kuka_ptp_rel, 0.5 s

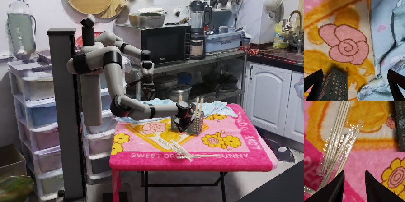R joints -15 48 -21 -100 -22 -33 -75, 438 -155 122, -3 49 -87, 71 63 33, 29. L joints -27 79 -37 -137 -37 -44 -76, 303 180 189, -1 1 -100, -1 100 1, 89. Camera 37 -1744 871, 14 93 -34, 99 -15 0

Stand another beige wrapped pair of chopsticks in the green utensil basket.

R: PTP_REL {A1 -1.35, A2 0.88, A3 0.50, A4 1.67, A5 -14.58, A6 -15.33, A7 2.51}
R: GRIP(30.0)
L: GRIP(89.0)
